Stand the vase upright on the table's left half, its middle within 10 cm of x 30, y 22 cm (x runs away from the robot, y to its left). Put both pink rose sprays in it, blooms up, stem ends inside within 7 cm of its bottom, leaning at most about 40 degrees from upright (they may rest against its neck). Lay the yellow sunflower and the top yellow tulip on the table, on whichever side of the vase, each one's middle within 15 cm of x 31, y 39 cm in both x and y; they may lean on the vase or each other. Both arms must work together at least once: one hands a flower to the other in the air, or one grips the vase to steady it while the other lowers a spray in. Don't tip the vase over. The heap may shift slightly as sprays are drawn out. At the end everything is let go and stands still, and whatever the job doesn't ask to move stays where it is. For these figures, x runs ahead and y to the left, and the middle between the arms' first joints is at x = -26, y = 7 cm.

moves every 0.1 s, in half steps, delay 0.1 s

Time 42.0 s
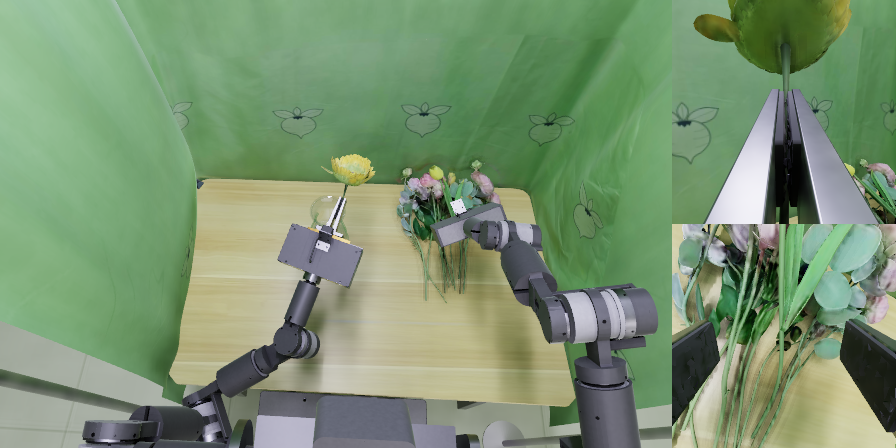C564 R584778391505585553593477529069e588669298 L510723375535473590593500463000e434780277

L496494498
hold
hold
hold
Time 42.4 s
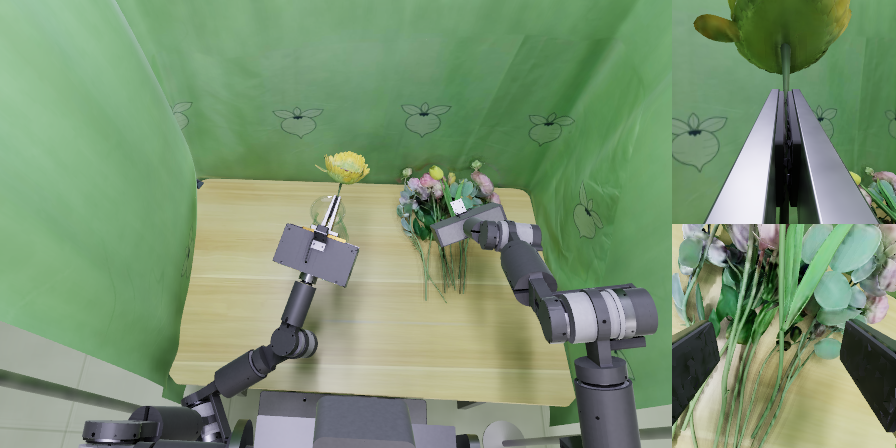C564 R584778391505585553593477529069e588669298 L508722375534472590594500465000e433781276

L471548525488494501500e490506491
L398668573458474502500e474518465
L310800590426454506500e461526436
L374698544452472504500e474516457
L358710505450470503500e473514451
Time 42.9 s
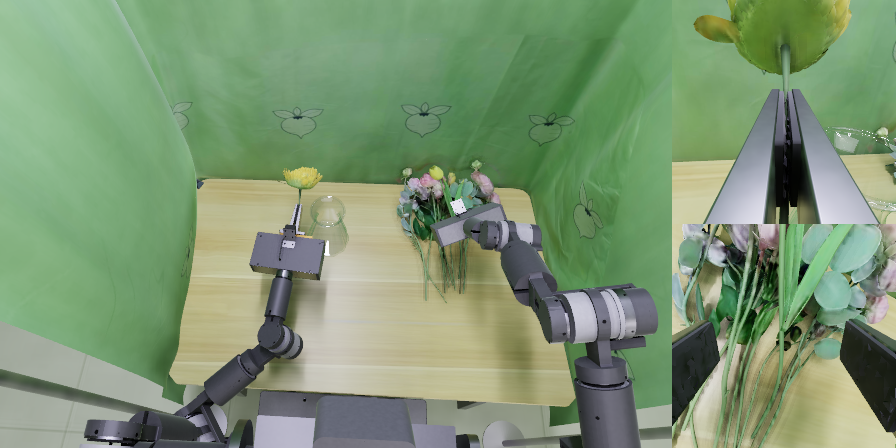C564 R584778391505585553593477529069e588669298 L483761388514504599599494486000e428784268

L297782478432456505500e465516436
L376672472458472504500e478508461
L441580477480486501500e491502480
L463546486488492501500e493502488
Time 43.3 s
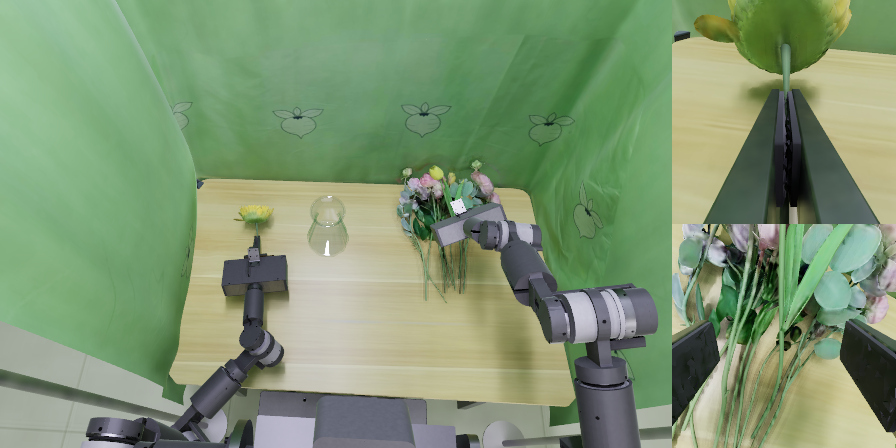C564 R584778391505585553593477529069e588669298 L454801385492538592599496510000e422786259

L490514495
hold
hold
hold
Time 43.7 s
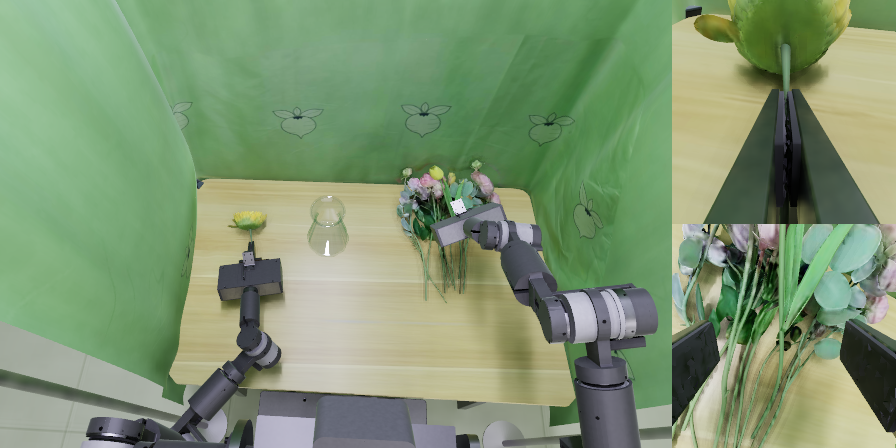C564 R584778391505585553593477529069e588669298 L451806383490541591599497513000e422786258

L500506500
L500514500
L500512500
L500504500500500500526e481500511
L500500500500500500526e481500513
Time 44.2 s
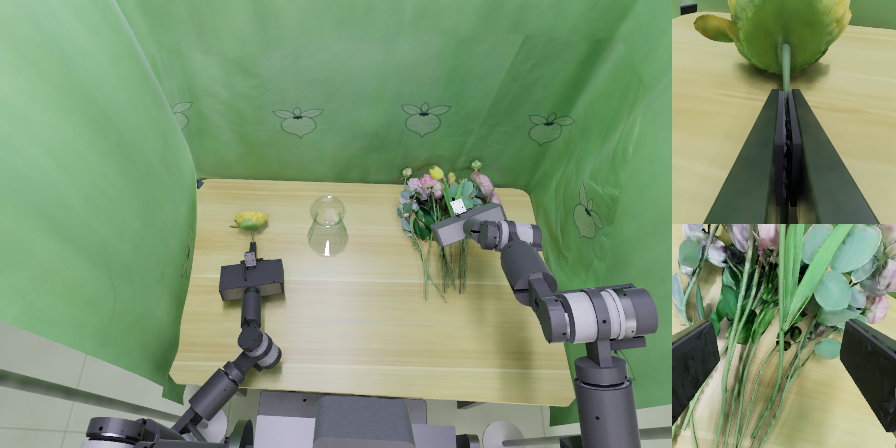C564 R584778391505585553593477529069e588669298 L451807384490541591599496513009e422786258

L498498502500502502508
hold
hold
hold
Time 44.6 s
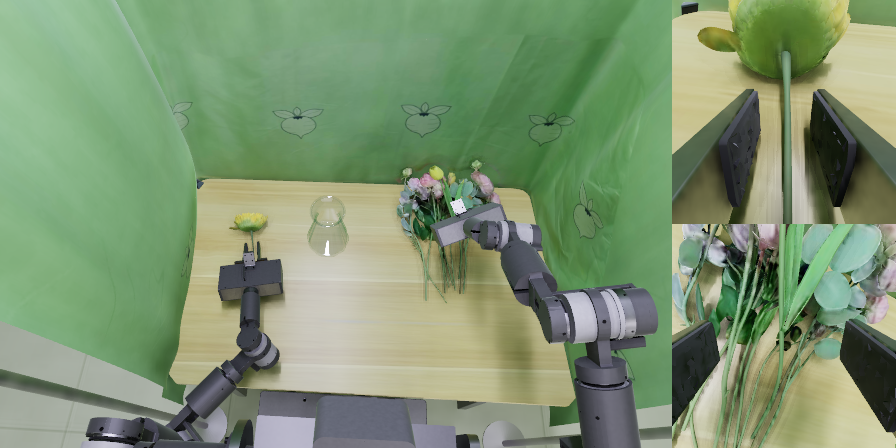C564 R584778391505585553593477529069e588669298 L451807384490541591599497512026e419786259

L502490494500500500513
L501480488500500500513
L501480488
L501482486
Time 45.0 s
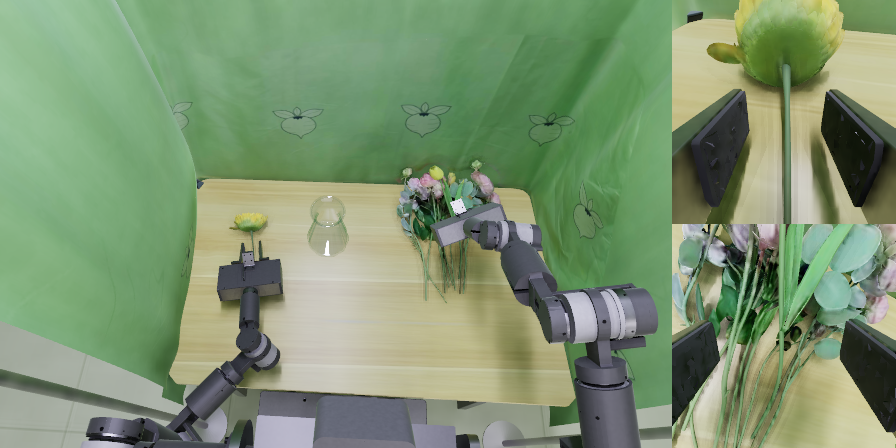C564 R584778391505585553593477529069e588669298 L451804383490540591599497512039e419786259

L501480486e484500507
L501482488e481500511
L500490494
hold
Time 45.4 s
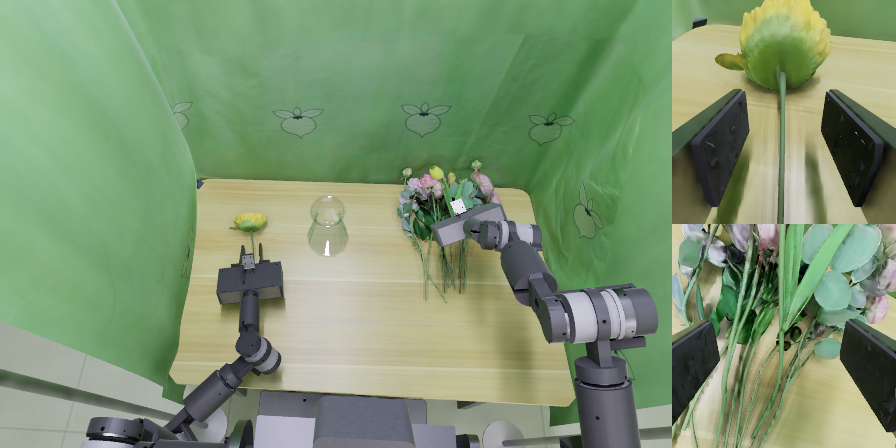C564 R584778391505585553593477529069e588669298 L452801380490541591599497512039e418787259

hold
hold
L546484502502510500500e512500505
L658438496510536497500e547496514
L763374477524560497500e579492522
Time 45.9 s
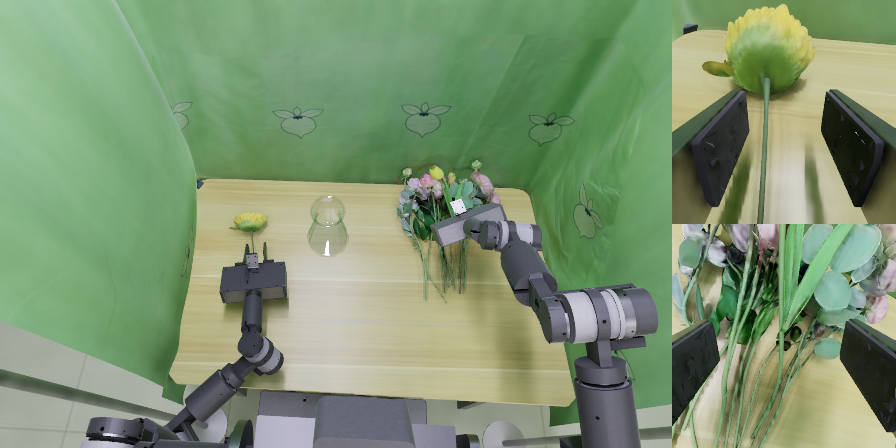C564 R584778391505585553593477529069e588669298 L461797379497539592600497504039e420786260

L798320447534568496500e594484527
L666386463522538497500e555488517
L626396458520530495500e543488512
L626392450522532499500e543486512
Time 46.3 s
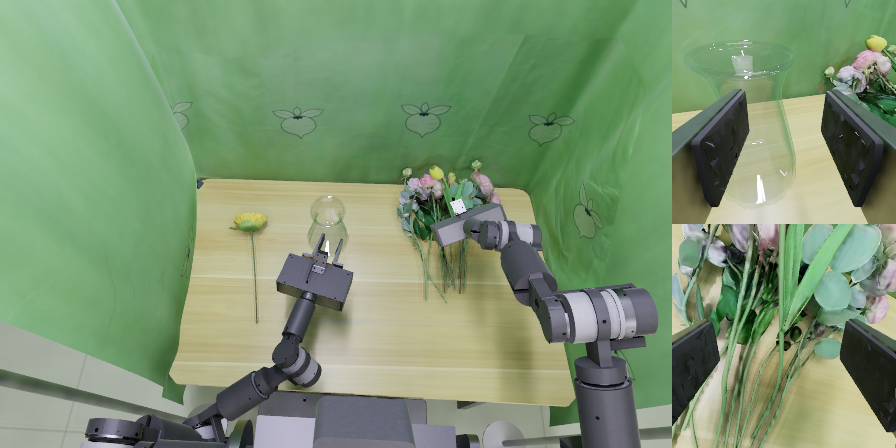C564 R584778391505585553593477529069e588669298 L510768371534521592594498466039e435784264

L559442475512514497500e520492505
L508490498
hold
hold
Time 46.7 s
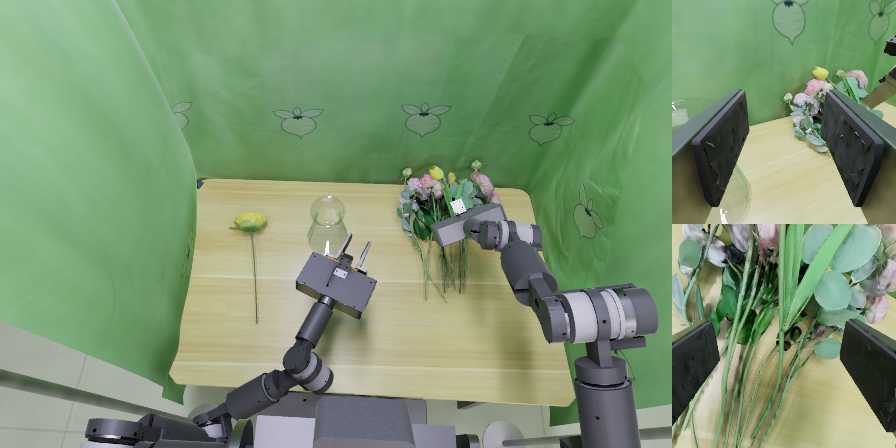C564 R584778391505585553593477529069e588669298 L522757366543514589590500456039e440782266

hold
R502510504500500500460
R503522510500500500460
R502520506498500500475
R502520506498498498487
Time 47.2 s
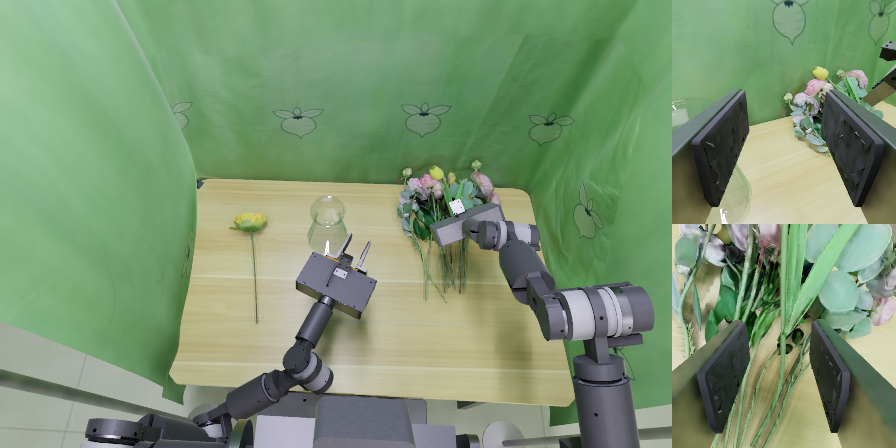C564 R584780392504585553593477529029e588671299 L522757366543514589590500456039e440782266

R503524510500498498495
R502520508
R502518508
R503522512
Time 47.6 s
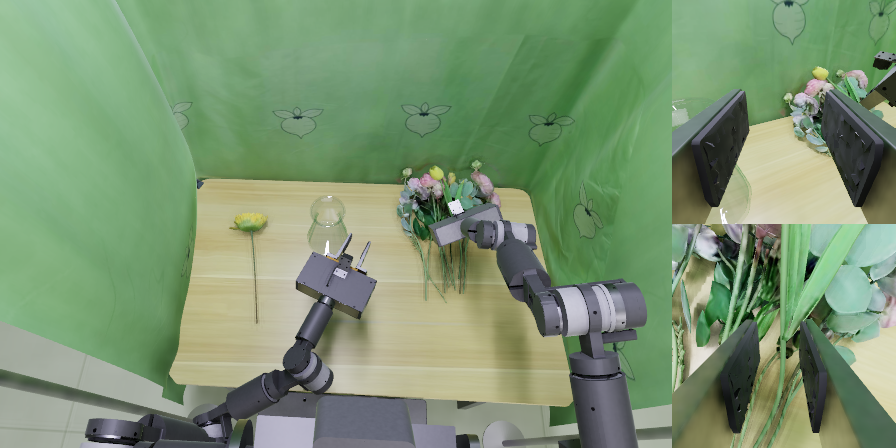C564 R585784394505585553593477529021e588675302 L522757366543514589590500456039e440782266

R503524514
R503522512
R501520510
R501518510
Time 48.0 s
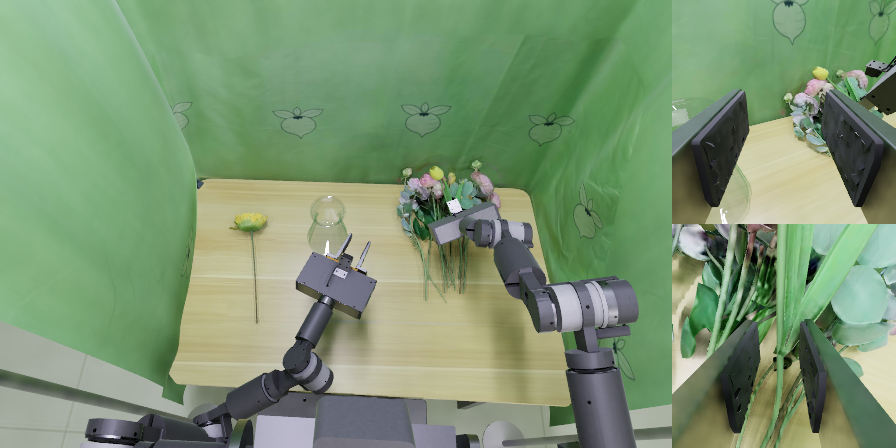C564 R585789397505585553592476530021e589680304 L522757366543514589590500456039e440782266

R500516508
R500516506
R500514508e512516509
R502512508e512514509
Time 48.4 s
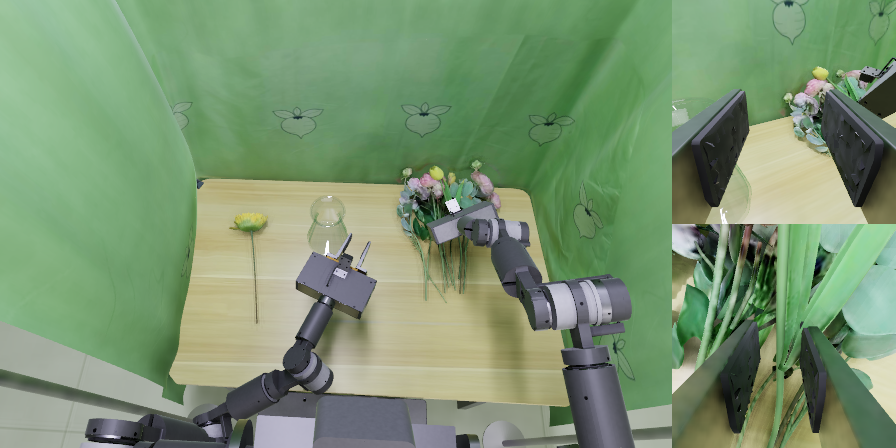C564 R585792399505585553592476530021e589683306 L522757366543514589590500456039e440782266

R502508504
R500504500498500500479
R500502498498500500479
hold
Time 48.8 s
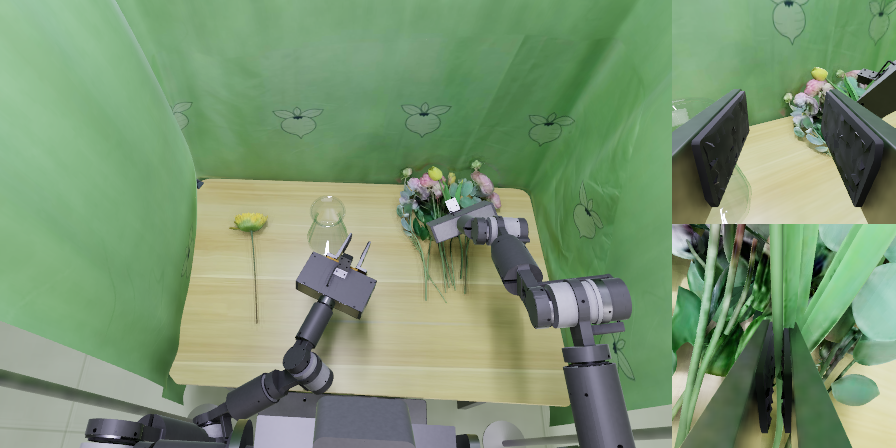C564 R585793400505585553593476530002e590685307 L522757366543514589590500456039e440782266

hold
hold
hold
R500488496
R500476492
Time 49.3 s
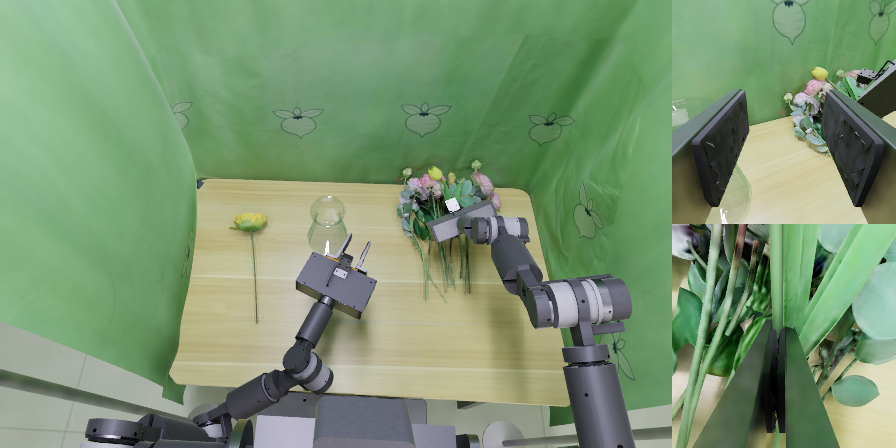C564 R586793400505585553592476530000e590685307 L522757366543514589590500456039e440782266

R500484496
R500484496
R500478492
R500484496
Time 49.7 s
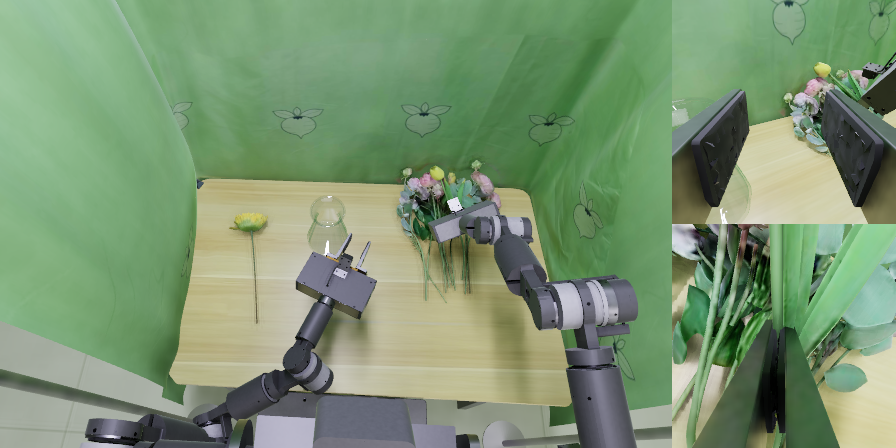C564 R586789398505585552593476529000e590681305 L522757366543514589590500456039e440782266

R500496500
hold
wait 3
R490496499502502504500e498496498
R468486498505508512500e496488494
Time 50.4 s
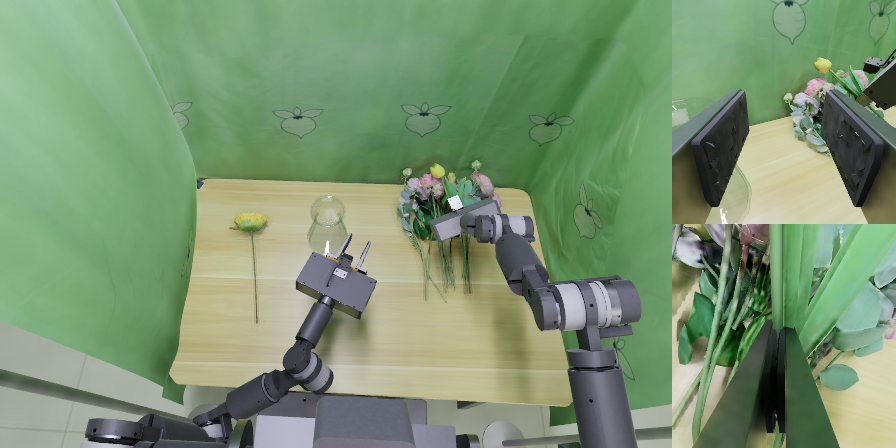C564 R585787398505585553593477529000e590679304 L522757366543514589590500456039e440782266

R438472495507514522500e495478488
R409460491510516530500e493470484
R387450486510518538500e491464480
R371440479510518542500e491460476
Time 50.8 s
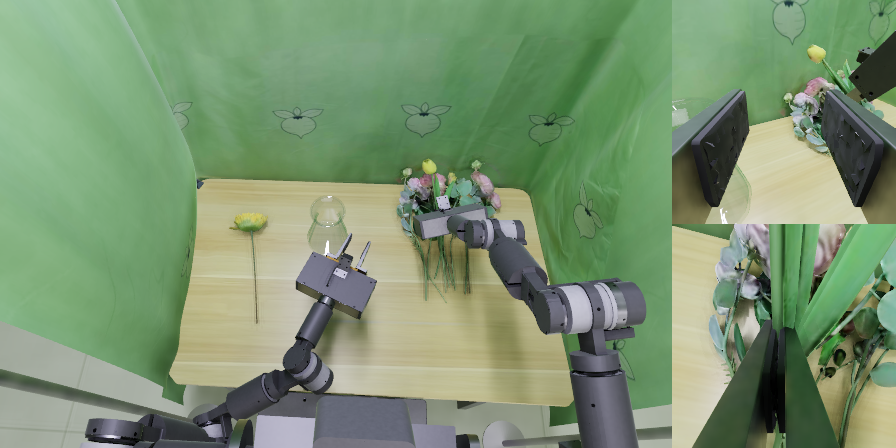C564 R570781396495582557598494517000e589674302 L522757366543514589590500456039e440782266

R364432469508516546500e491460472
R366428463506514544500e493460472
R376432458504514544500e493466474
R392440457504506536500e497472478
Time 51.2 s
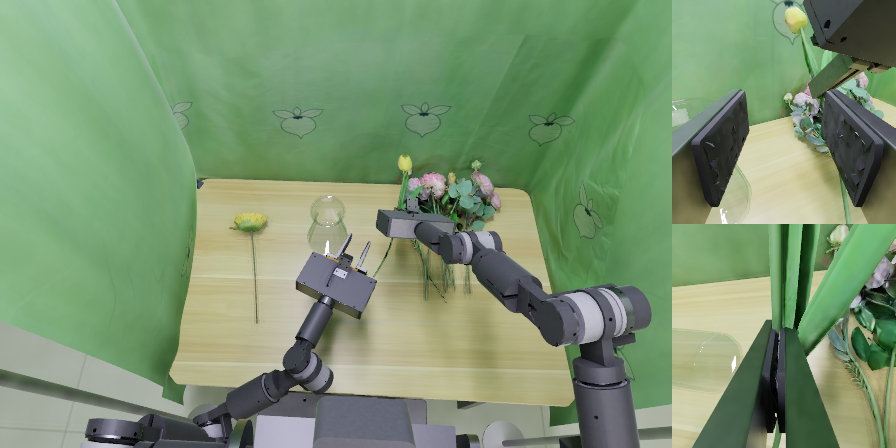C564 R541766389476573563596528504000e587666296 L522757366543514589590500456039e440782266

R420450466501506528500e495478482
R453470480501504516500e495486488
R482490493e496496494
R496498498
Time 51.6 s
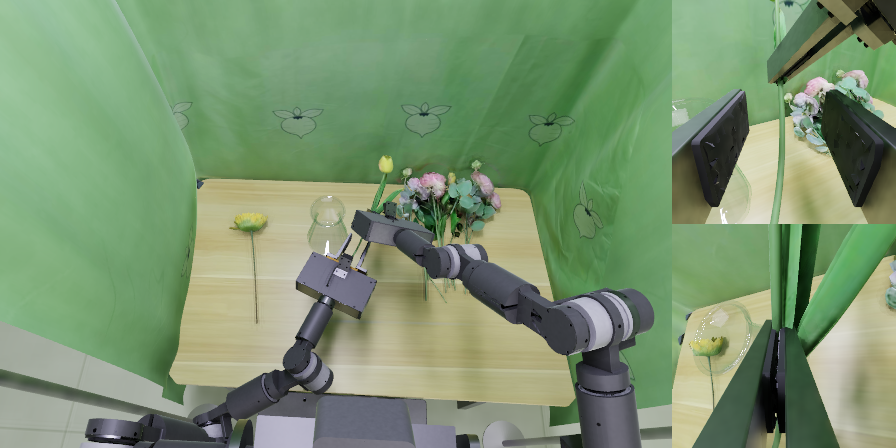C564 R526758383466568565590544501000e587662293 L522757366543514589590500456039e440782266

hold
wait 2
L507520516502502502500e492500508
L518562547502506504500e485498521
L519570551500506504500e485498523
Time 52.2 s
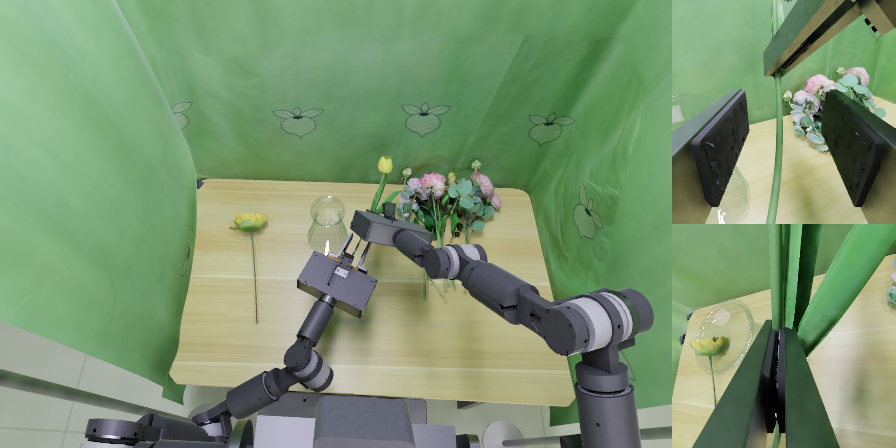C564 R526758383466567565590544501000e587662293 L523762369544514588589501455039e439782267

L507534524e493498510
L500506504
hold
hold
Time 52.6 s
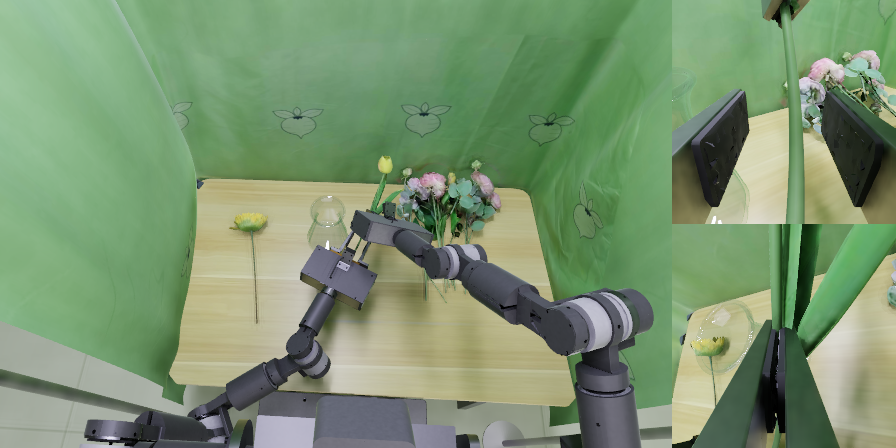C564 R526758383466567565590545501000e587662293 L524770374545515588589502454039e437782269

hold
L500498500500500500461
L500500500500500500461
L500500500500500500486
hold
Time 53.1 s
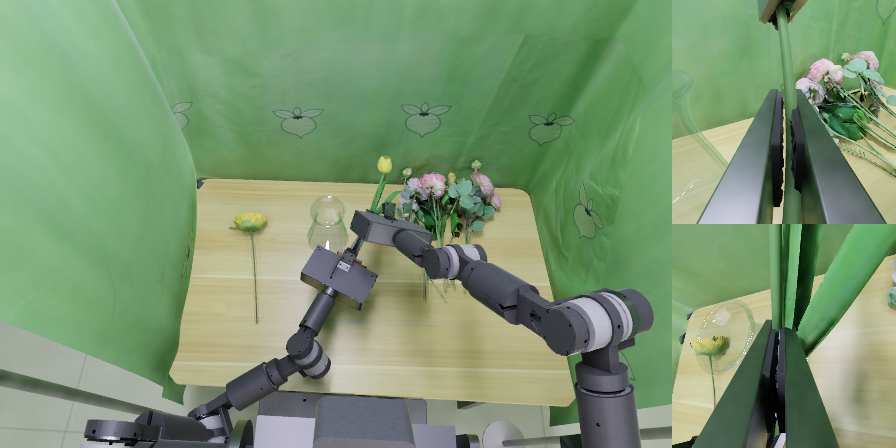C564 R526758383466567565590544501000e586662293 L524769374546515588588502453001e437782269

hold
hold
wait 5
R500500500500500500522
R500500500500500500522
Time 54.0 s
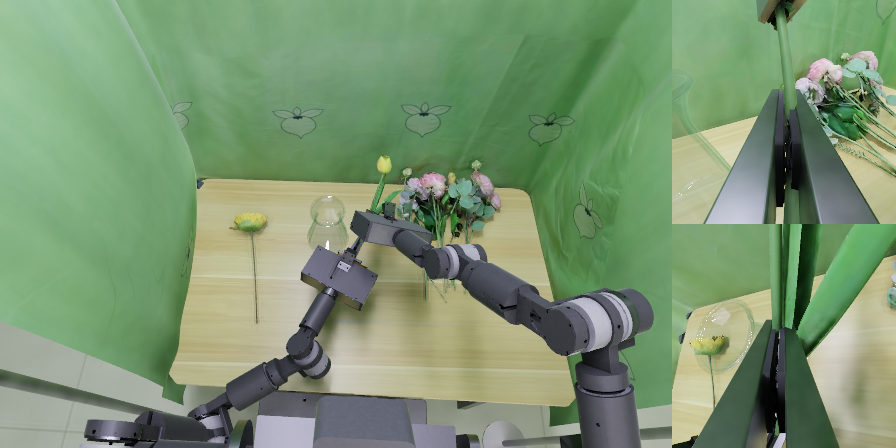C564 R526758383466567565590544502008e586662293 L524769374546515588588502453000e437782269

R500500500500500500506
hold
hold
hold
R506492492500500500540
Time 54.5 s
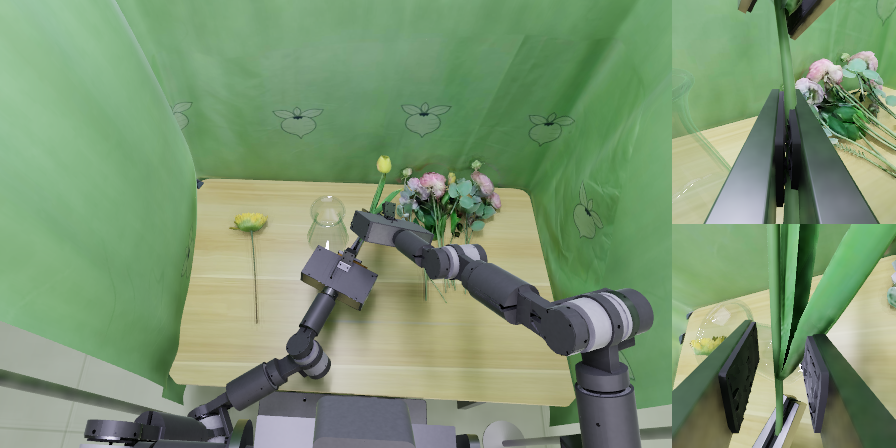C564 R526758383466567565590544502022e587662293 L524769374546515588588502453000e437782269

R509484484500500500540
R509480484500500500523
R509480484500500500507
R506488492
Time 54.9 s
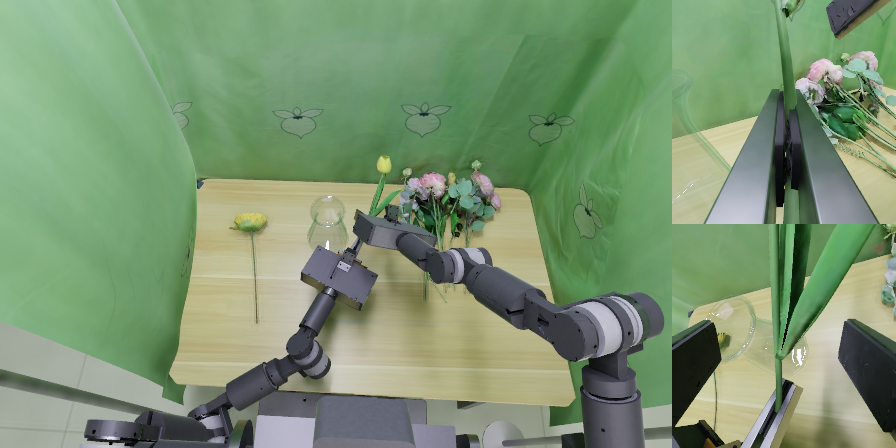C564 R527755380466568565590544501068e588659290 L524769374546515588588502453000e437782269

R502496500
R500500500
hold
L490498499500498500500e496502496
L460492498500490502500e491506488
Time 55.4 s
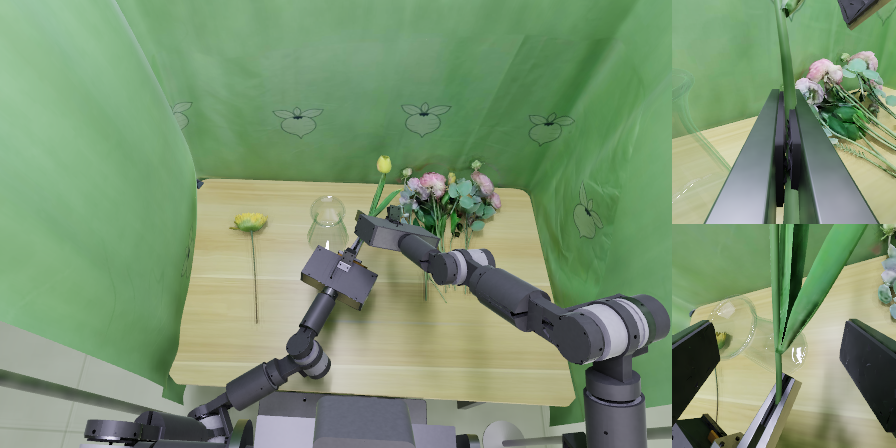C564 R528754379466568565590544501068e588658289 L524769374545515588589502454000e437782269

L422488494496480502500e487510479
L391490486490474503500e482512469
L369498479486470503500e478514463
L360508467482470503500e478512461
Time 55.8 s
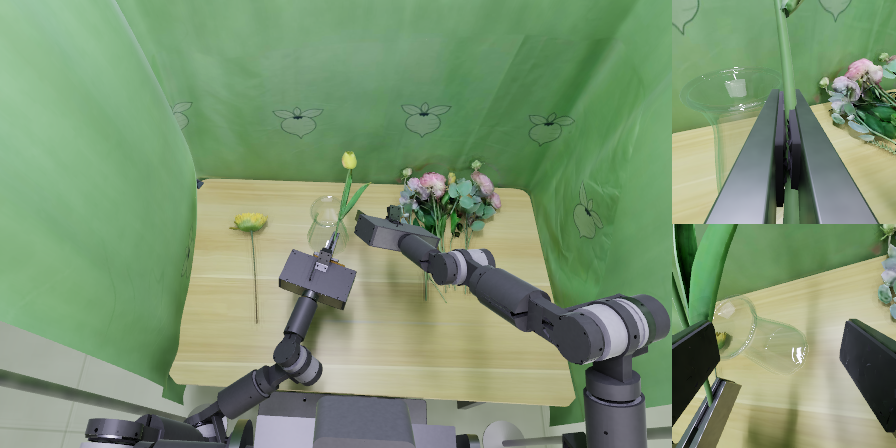C564 R528754379466568565590544501068e588658289 L504766372530519593595502469000e434784264

L366518459478474503500e478512461
L382524458478478501500e480508465
L410524463482484501500e485506473
L447518475488490501500e491504482
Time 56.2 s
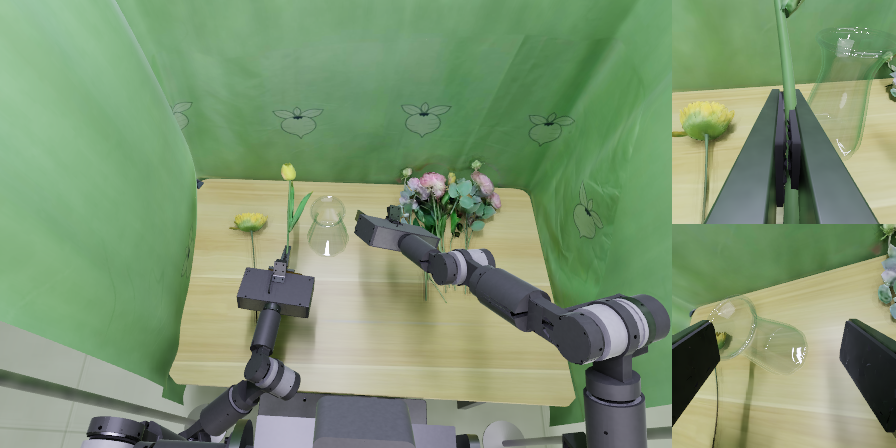C564 R528754379466568565590544501068e588658289 L477769364512534593599501487000e430786257

L481506489494498498500e501500488
L496500498e513500481
Le515500477
Le515500477
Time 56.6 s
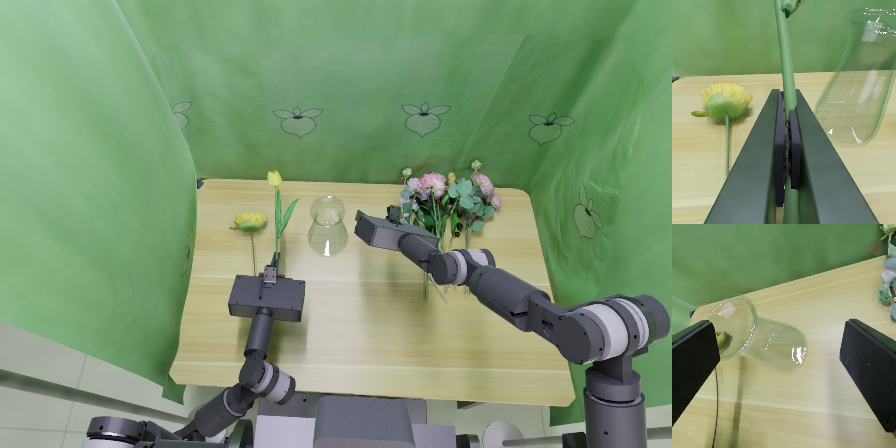C564 R528754379466568565590544501068e588658289 L473771362508537593600501491000e427786258

Le515500477
L496522504494498500500e502500500
L485576511478496503500e504498502
L472630509460494504500e506498504
L468654500452492502500e510496505
L469640490454490498500e510496503
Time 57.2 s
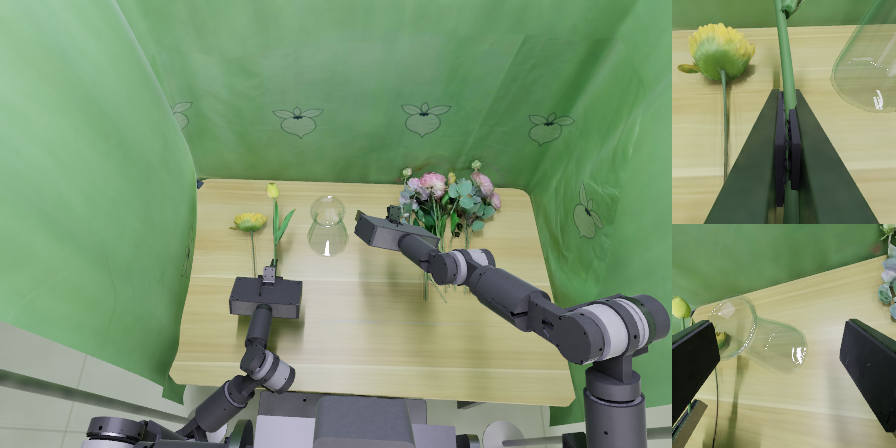C564 R528754379466568565590544501068e588658289 L468792363504556583600502494000e428786258

L479590487470494498500e508498504
L494532494488498499500e502500500
L500506498
hold
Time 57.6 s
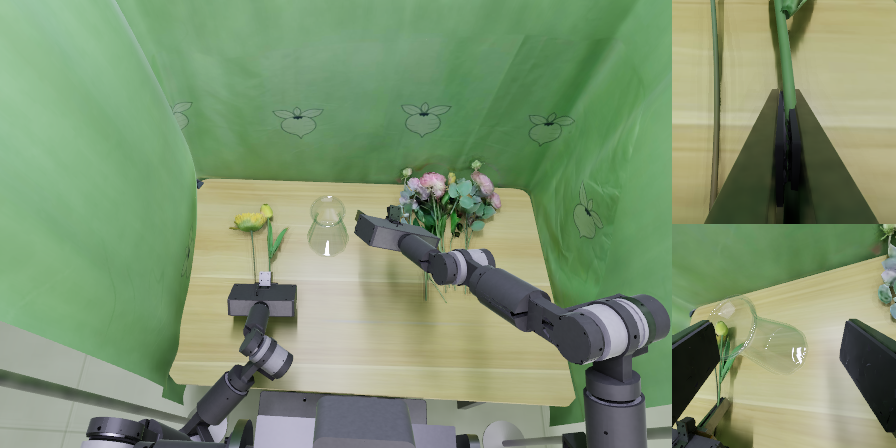C564 R528754379466568565590544501068e588658289 L464808362501570571600500499000e429786258

hold
hold
L500500500500500500526
L500500500500500500526
L498500500500500500508
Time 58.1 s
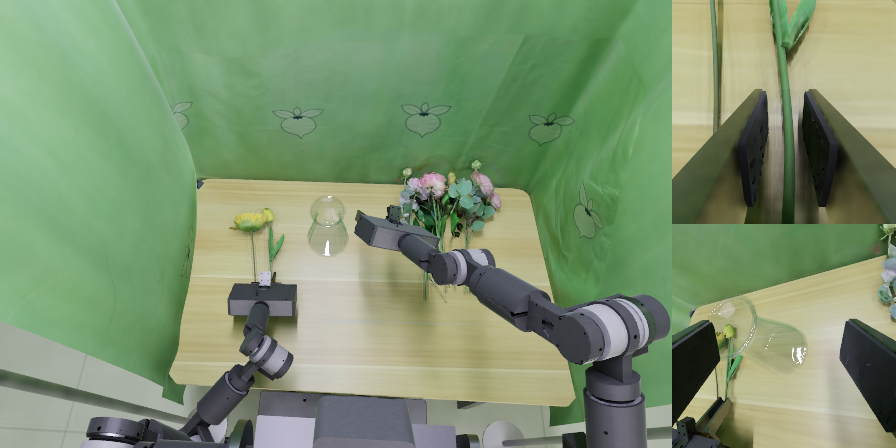C564 R528754379466568565590544501068e588658289 L464808362501570571600500499022e429786258

hold
hold
hold
L500488496500500500513
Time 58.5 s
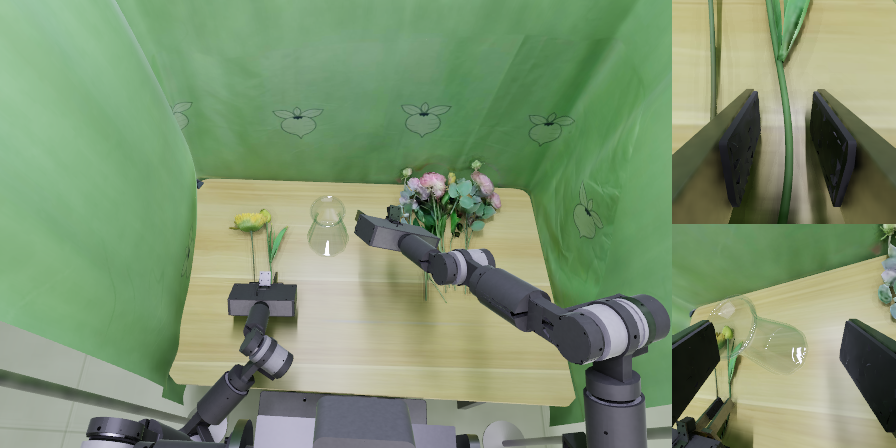C564 R528754379466568565590544501068e588658289 L464808362501570571600500499026e429786259

L500478492500500500513
L502484494e477500523
L500484494e471500529
L498478492
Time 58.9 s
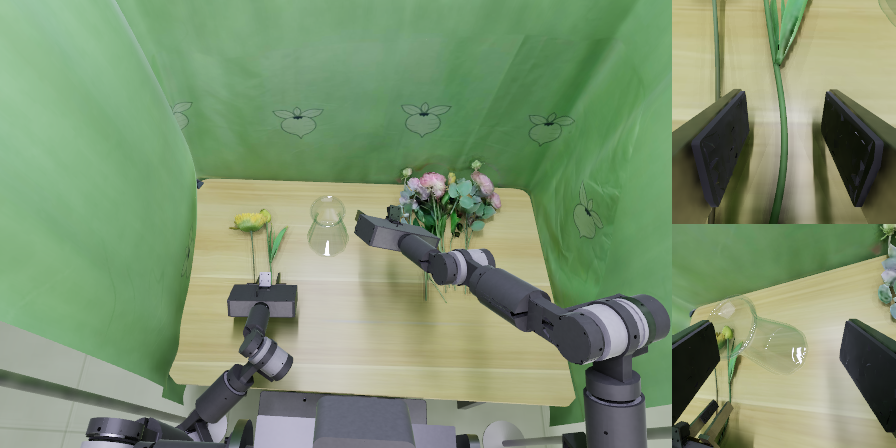C564 R528754379466568565590544501068e588658289 L465805360501571571600500499039e428786261

L500484496
L500496500
Le490500507
Le490500507
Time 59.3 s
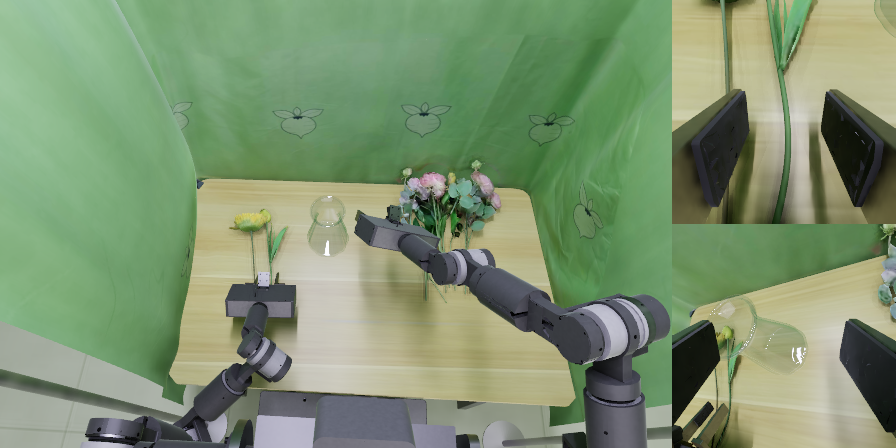C564 R528754379466568565590544501068e588658289 L464802359501570571600500499039e427786263

hold
hold
hold
L496500500502500502500e496500498
L488502499504500506500e492502490
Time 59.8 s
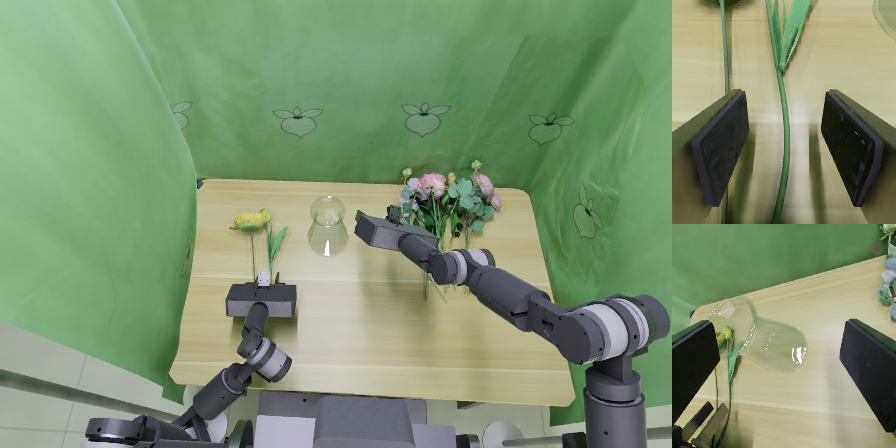C564 R528754379466568565590544501068e588658289 L464802360501570571600500499039e426786263

L476504497507500510500e485504483
L464506496511498513500e477506473
L458504492513500519500e470508465
L453500486515502523500e464506458
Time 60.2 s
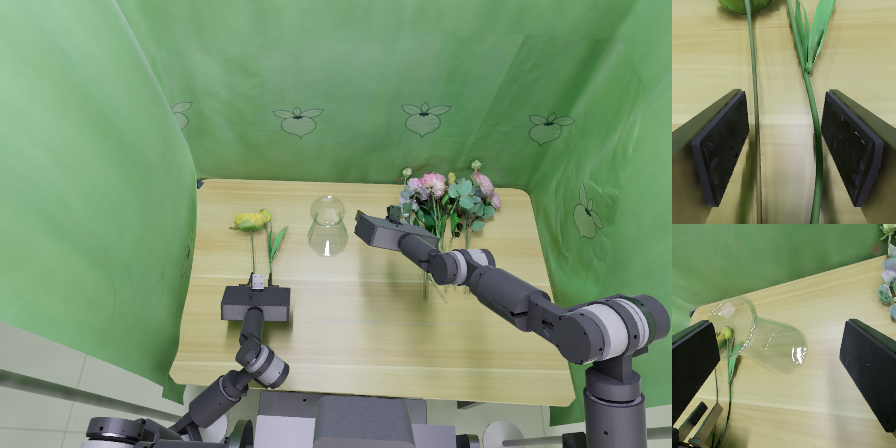C564 R528754379466568565590544501068e588658289 L458802359494565576600509499039e422787258

L453496480519504527500e457506450
L457492476522508531500e453502444
L464486470522512531500e451498440
L476480463524516533500e447494439
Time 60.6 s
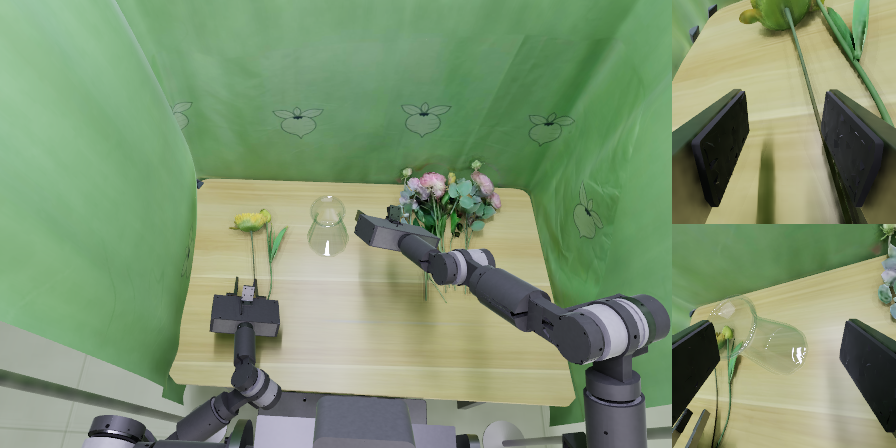C564 R528754379466568565590544501068e588658289 L448801355486550585595531498039e413787248

L492474454524520535500e447488439
L507470446522524535500e447484439
L523468439522530535500e445478439
L538468430522534535500e445474441
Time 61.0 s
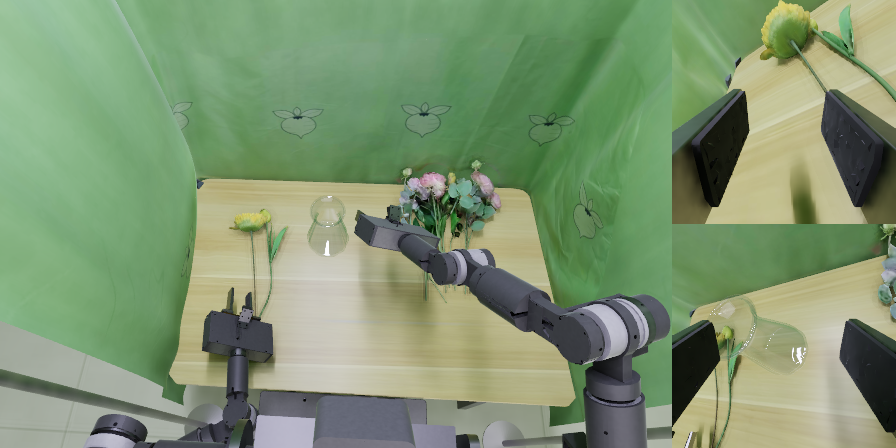C564 R528754379466568565590544501068e588658289 L448794344491530595583555491039e401784234

L552468421522536533500e447470445
L560470413520538529500e449466449
L565474405517538527500e452464454
L569478400515538525500e456464460
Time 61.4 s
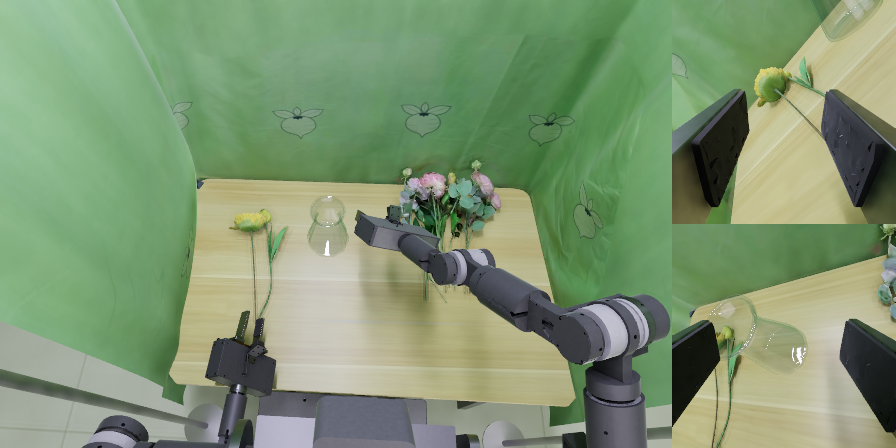C564 R528754379466568565590544501068e588658289 L460787327512515598563575481039e390778222

L567478400515538521500e458464466
L561480401513536517500e461464472
L555484405509532516500e467468478
L548486417509528512500e473472481
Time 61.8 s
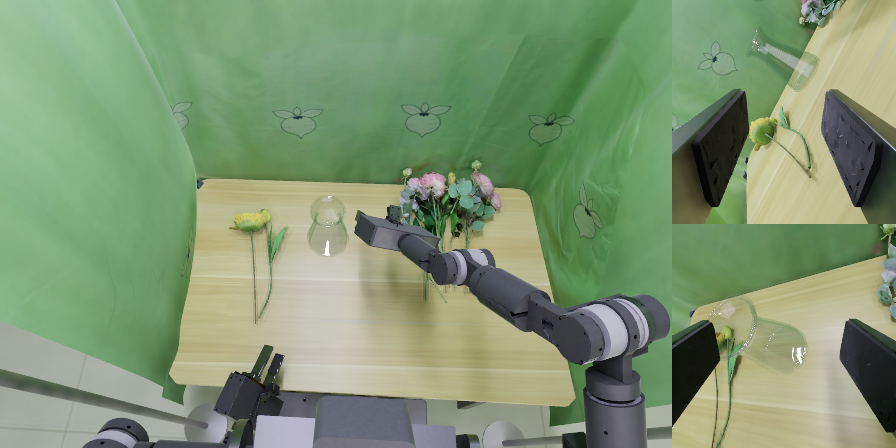C564 R528754379466568565590544501068e588658289 L474782305537509592543586474039e381770215

L537488432506522508500e479478487
L525492449504516506500e484484493
L513496471502510502500e490490497
L505498490e496496498
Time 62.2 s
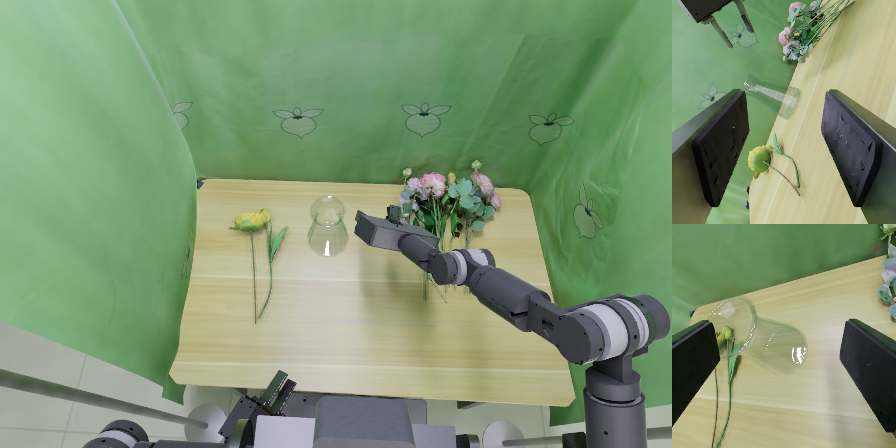C564 R528754379466568565590544501068e588658289 L482780292550507586534590472039e377766213

L502500498
hold
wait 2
R504504504498498498500e500502502
R521516519496498492500e505510512
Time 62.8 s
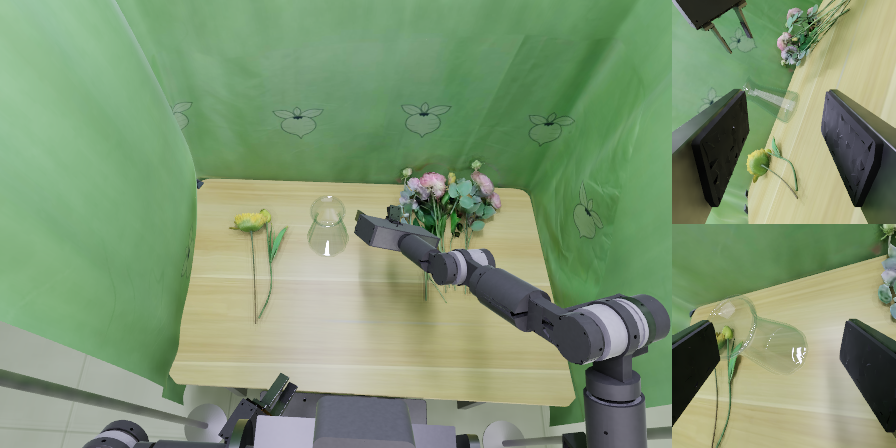C564 R528754379466568565590544502068e589658290 L482780291552507585534590472039e377766212

R546532536493498486500e505522522
R568548543489494481500e512532531
R586558546487492475500e514540537
R598564543485494473500e514546539
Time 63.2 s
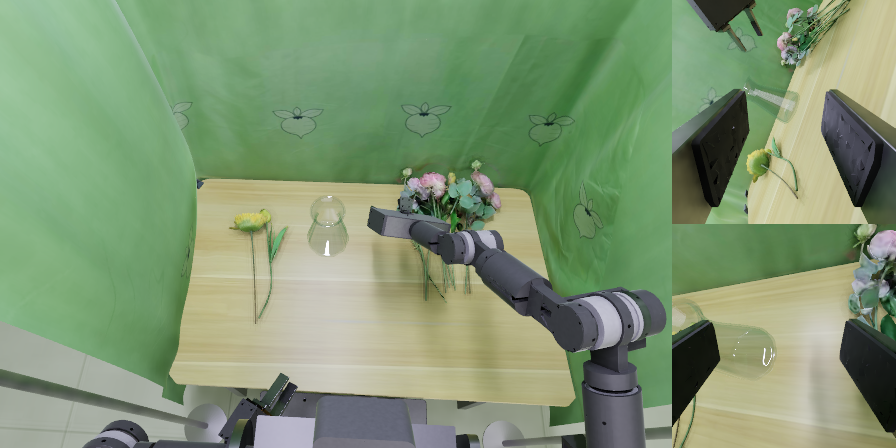C564 R539762387472576559595532503068e590663295 L482780291552507585534590472039e377766212

R610568536482492471500e514550537
R613566526480492471500e514550535
R605558515481494473500e514548531
R592548507483492477500e513542525
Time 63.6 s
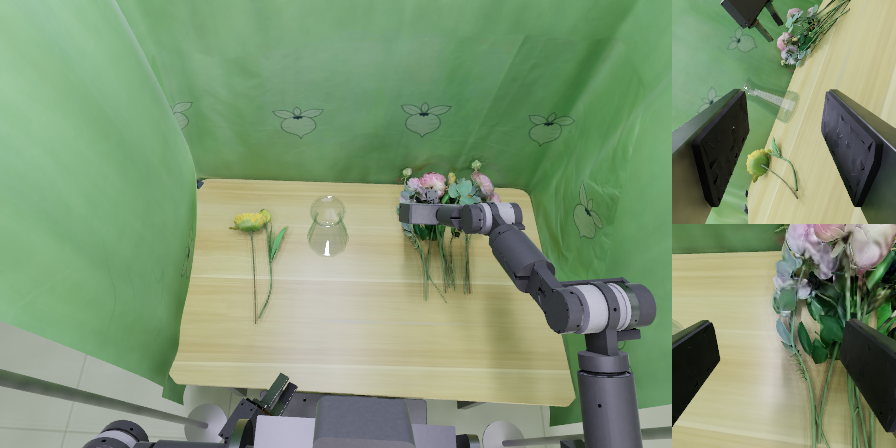C564 R562775394487587547599512505068e593673302 L482780291552507585534590472039e377766212

R572534502487494483500e511532517
R542520500492498490500e505520510
R514508499e500508504
hold
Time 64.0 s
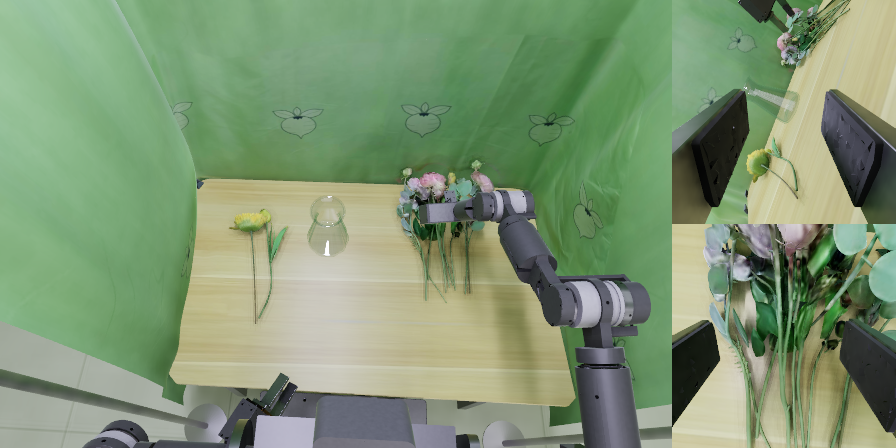C564 R576781395496592540600501508068e595679306 L482780291552507585534590472039e377766212

hold
hold
hold
R498512502500500500460
R494522506500498500460
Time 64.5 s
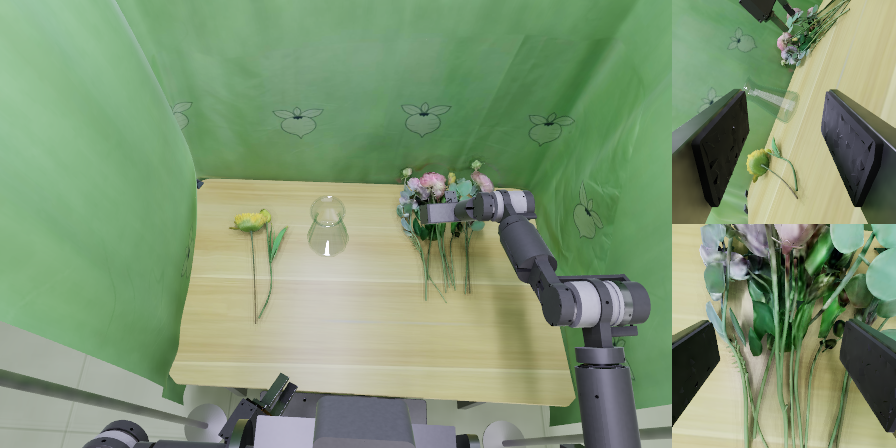C564 R576782395496592539600501508057e595680306 L482780291552507585534590472039e377766212

R494526508500498500479
R494520506500500500491
R496520506
R499524510
